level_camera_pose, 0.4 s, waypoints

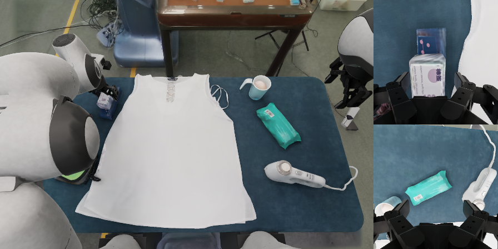R 440 531 324, 1 100 -5, 4 -5 -100, 85. L -368 773 463, 2 100 -1, 98 -2 -20, 70. Camera 837, -1 92 39, 100 1 0
R610633331501600495504495400085 L408693366502600499598498480070

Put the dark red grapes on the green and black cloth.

L408687366502600499598498479070
